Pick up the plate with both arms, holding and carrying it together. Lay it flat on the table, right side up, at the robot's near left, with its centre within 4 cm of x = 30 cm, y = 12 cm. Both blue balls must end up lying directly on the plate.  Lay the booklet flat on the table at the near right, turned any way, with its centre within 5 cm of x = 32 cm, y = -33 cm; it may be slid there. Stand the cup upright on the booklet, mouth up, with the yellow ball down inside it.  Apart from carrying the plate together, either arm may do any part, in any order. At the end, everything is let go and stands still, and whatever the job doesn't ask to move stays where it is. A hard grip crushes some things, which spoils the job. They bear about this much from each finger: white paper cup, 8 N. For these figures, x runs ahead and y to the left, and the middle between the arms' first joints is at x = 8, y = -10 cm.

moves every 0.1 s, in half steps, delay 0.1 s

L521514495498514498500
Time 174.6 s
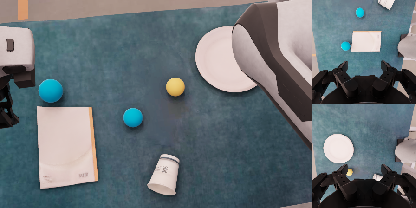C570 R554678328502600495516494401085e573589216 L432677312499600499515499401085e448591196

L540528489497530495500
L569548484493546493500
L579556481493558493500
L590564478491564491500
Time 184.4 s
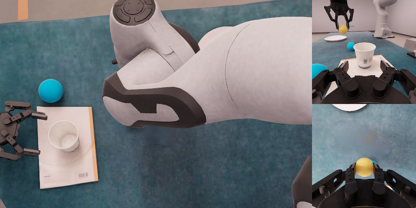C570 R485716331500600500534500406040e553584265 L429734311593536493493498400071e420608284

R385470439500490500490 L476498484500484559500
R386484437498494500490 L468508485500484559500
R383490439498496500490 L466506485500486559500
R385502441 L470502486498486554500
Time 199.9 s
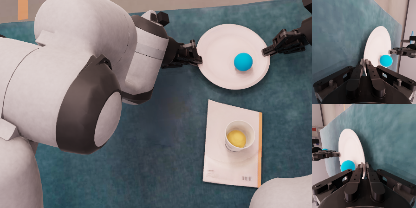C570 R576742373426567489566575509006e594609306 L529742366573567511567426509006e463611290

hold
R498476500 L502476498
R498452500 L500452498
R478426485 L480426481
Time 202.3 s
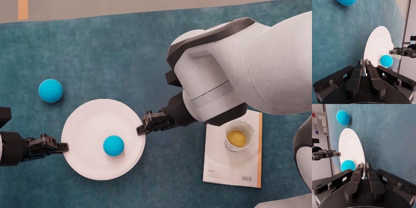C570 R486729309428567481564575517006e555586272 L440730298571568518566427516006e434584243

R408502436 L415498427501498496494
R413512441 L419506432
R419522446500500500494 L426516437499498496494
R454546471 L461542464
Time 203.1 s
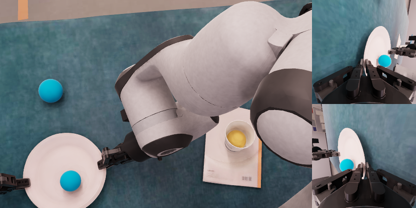C570 R466742294428567479565574517006e546595289 L420742283572567519565426517006e421590256

R495500503 L503502496
R499498504 L507498497
R499498504 L507498497
R499498504 L507498497
R499498504 L507498497
R499498504 L507498497
R499498504 L507498497
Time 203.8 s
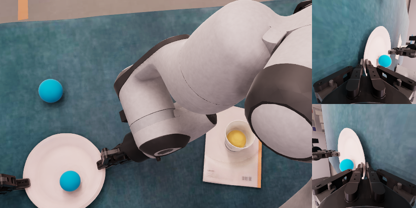C570 R466743294429567480565574518006e545595290 L420743283572567520565426517006e420591258

R497498504 L505498497
R497500504 L505500497
R497500504 L505500497
R497500504 L505500497
R497498504 L505500497
R499498506500500502520 L505500497500500500521
R499498506500500502520 L503500496500500500521
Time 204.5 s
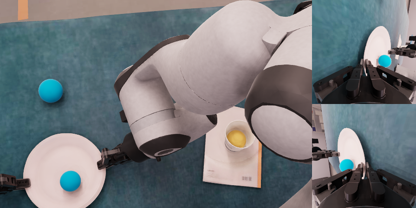C570 R466743294429567480565574518008e546595289 L420743283572567520565426517006e420590257

R517492508500500502518 L483488492500500500520
R538488505500500500509 L455478492498498502510
R542460506 L453436503501502504500
R530434504 L472406514507508505500
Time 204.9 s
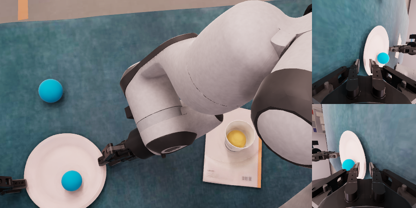C570 R470739297428567481565575517026e548592283 L415738281572567518566426515027e423588251

R517434496 L498428560520522519540
R513450492 L512474589528536530540
R511482493 L525510609529544536540
R508498499 L522504612533542535540
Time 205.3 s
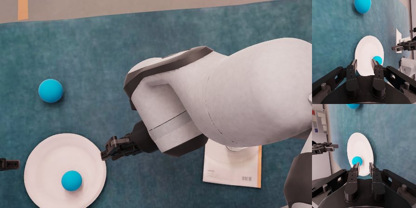C570 R472728297428567481565574517026e551585269 L418729298562577514578440482048e431584240

R507506497 L509494606536540533536
R505504497 L513494605534540533527
R504502499 L519496610534540533518
R504502499 L517498611534540533508
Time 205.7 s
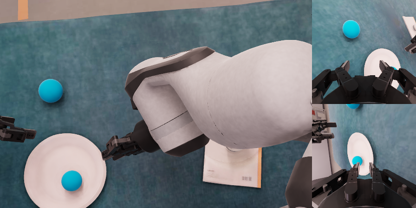C570 R472728297428567481565574517026e551585268 L422727320547586518577470443085e436584245

R504502499 L513504605534538531500
R504502499 L515506605532536529500
R504502499 L516526571520520517500
R503502496 L512540542507506507500
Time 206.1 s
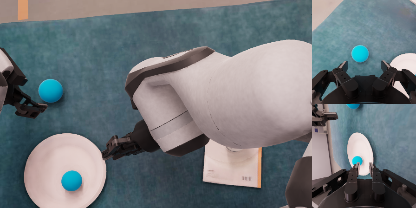C570 R473728297428567481565574517026e551585268 L427729339535590526562499421085e438586254

R502502498 L500530514
L494504511
L497490508
L497496504
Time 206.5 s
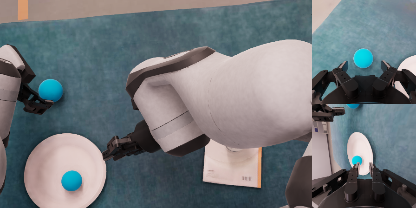C570 R473729297428567480565574517026e551585268 L428732340535590526561500420085e439588260

L496500501
L495498503
L495498503
L495498503
L495498503
L495498503
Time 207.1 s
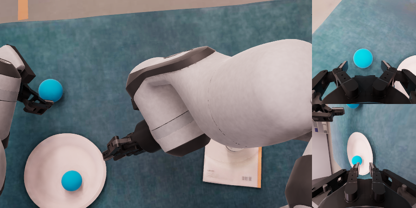C570 R473729297428567480565574517026e551585268 L428733340535590526561500421085e439588259

L497498504
L497500504
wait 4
L509524509
L520546517
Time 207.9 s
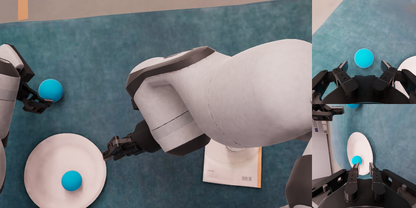C570 R473729297428567480565574517026e551585268 L427733341535590527561499421085e439589262

L524556519
L516544516
L505516509502498500460
L500502502502498500460
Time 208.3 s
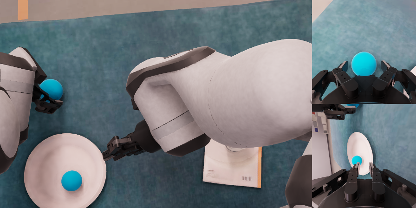C570 R473729297428567480565574517026e551585268 L431742344535590526562499421082e439593270

L498496500502500500460
L500496500502500500460
L500498498500500500460
L502500498500500500460
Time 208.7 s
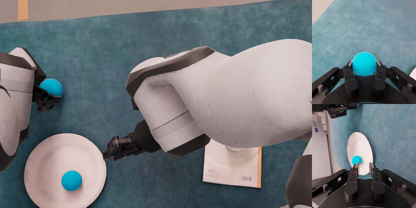C570 R473729297428567480565574517026e551585268 L431742344535590527562500421050e439593270

L502500498500500500460
L502500498500500500460
L503468494500502500460
L503436490
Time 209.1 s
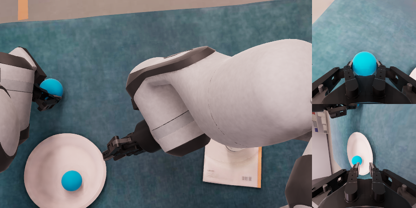C570 R473729297428567480565574517026e551585268 L431741344535590527561500421050e439591266

L508422441503526496490
L513438391501550492490
L513472352500560488490
L510482356504564488490
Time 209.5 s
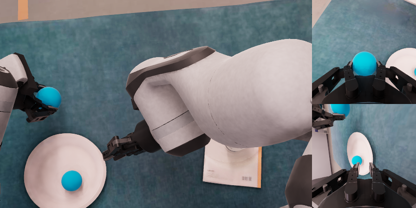C570 R473729297428567480565574517026e551585268 L433728326546588516534499406050e439585250

L518494357504566486490
L516494357502564488490
L508528404501542492490
L503564448501522496490
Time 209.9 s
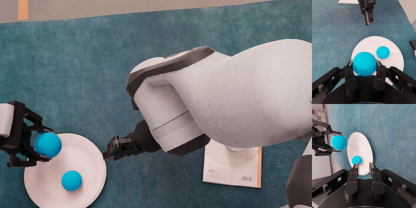C570 R473729297428567480565574517026e551585268 L437729298556583495492500400050e437584242

L502576486500510500490
L502558502
L498518512
L500504502
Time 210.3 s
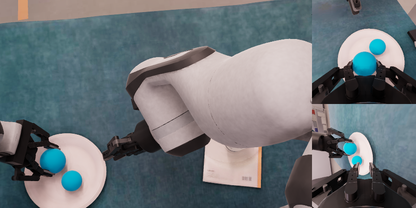C570 R473729297428567480565574517026e551585268 L437741296556583492488499401050e435586252

hold
hold
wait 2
R502498500500500500540 L500500500502500500525
R506496501500500500540 L500500500502500500525
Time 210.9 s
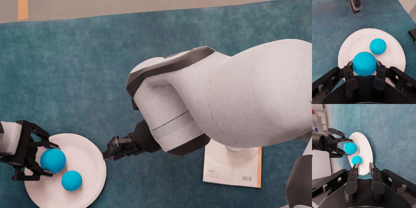C570 R473729297428567480565574517030e551585268 L437740296556583493488500401050e435586253

R508492501500500500540 L498496502500500500525
R510490501500500500540 L496494501500500500519
R510490501500500500537 L488476502500500500509
R510490501500500500528 L482460501
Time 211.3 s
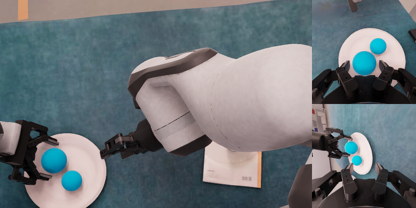C570 R474727297429567481565574518067e552584265 L436739297555583493488500401075e435585249

R510490501500500500518 L473438502
R508490501500500500509 L470430500
R508492499 L474440498498500500509
R508494499 L480454499498500500509
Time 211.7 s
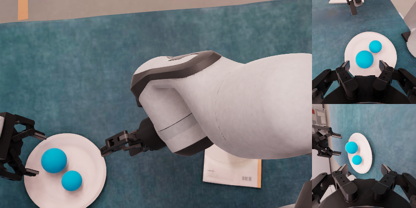C570 R476726298429567481565574518085e552584262 L430726297556583494488501401078e437583238

R506496501 L492482499498500500507
R502496500 L498496500
hold
hold
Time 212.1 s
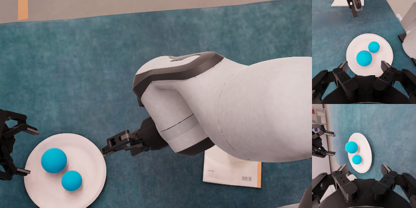C570 R476726298429567481565574518085e552584261 L430724297556583493488500401085e437583233

hold
hold
hold
hold
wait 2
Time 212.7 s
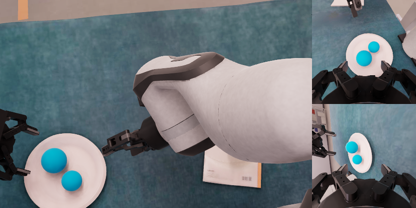C570 R476725298429567481565574518085e553584261 L429724297556583493488500401085e437583234

hold
hold
hold
hold
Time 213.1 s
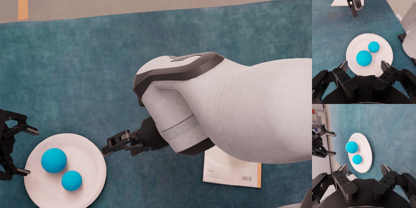C570 R476725298429567481565574518085e553584261 L429724297556583493488500401085e437583234

hold
hold
hold
hold
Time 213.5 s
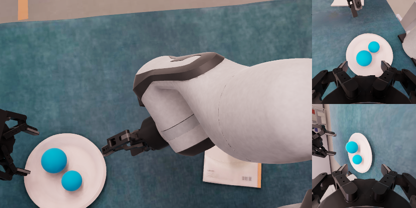C570 R476725298429567481565574518085e553584261 L429724297556583493488500401085e437583234

hold
hold
hold
hold
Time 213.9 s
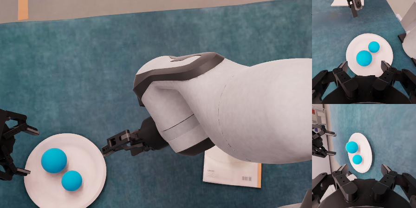C570 R476725298429567481565574518085e553584261 L429724297556583493488500401085e437583234

done
